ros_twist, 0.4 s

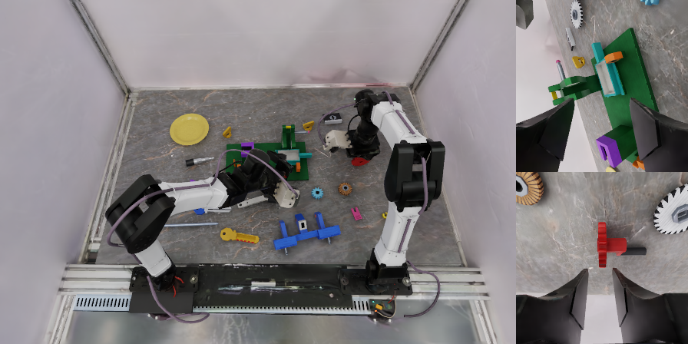R 389 -315 83, 0 2 -100, 99 13 0, 32. L 321 -36 109, 45 -71 -54, -52 28 -81, 70. Camera -160 0 962, 48 4 -88, 2 -100 -3

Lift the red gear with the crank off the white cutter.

right_twist: {linear: {x: -0.001, y: -0.007, z: -0.023}, angular: {x: 0.00, y: 0.00, z: 0.00}}
right_gripper: {position: 0.032}
left_twist: {linear: {x: 0.000, y: 0.000, z: 0.000}, angular: {x: 0.00, y: 0.00, z: 0.00}}
left_gripper: {position: 0.070}
